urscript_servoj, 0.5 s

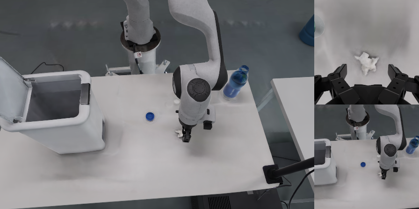R joints 18 36 -19 -106 18 139 -122, 640 3 58, -1 1 -100, 91 -41 -1, 78. Camera 898 -223 881, -44 16 -88, 33 94 1
servoj([0.3162, 0.6370, -0.3346, -1.8451, 0.3187, 2.4249, -2.1338])
rq_move(21)

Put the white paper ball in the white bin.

servoj([0.3024, 0.7167, -0.3157, -1.8260, 0.3370, 2.4867, -2.1436])
rq_move(20)
